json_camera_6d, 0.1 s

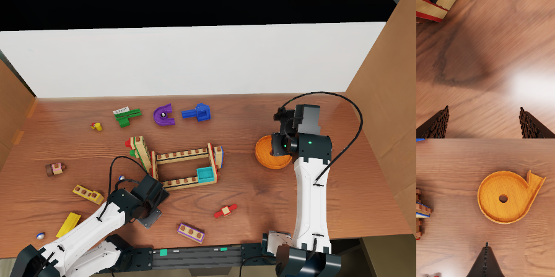R 231 9 800, -2 -4 100, 99 -13 1, 0. L -213 263 905, 1 33 94, 75 62 -23, 57. Camera 964, 0 -56 -83
{"right": {"position": [0.231, 0.009, 0.800], "rotation": [-0.128, -0.991, -0.044, 0.992, -0.128, 0.011], "gripper": 0.000}, "left": {"position": [-0.213, 0.263, 0.905], "rotation": [0.662, -0.709, 0.242, 0.749, 0.622, -0.228], "gripper": 0.057}}

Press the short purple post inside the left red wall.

{"right": {"position": [0.247, 0.011, 0.807], "rotation": [-0.116, -0.993, -0.002, 0.991, -0.115, -0.060], "gripper": 0.000}, "left": {"position": [-0.206, 0.276, 0.905], "rotation": [0.809, -0.551, 0.205, 0.582, 0.700, -0.415], "gripper": 0.057}}
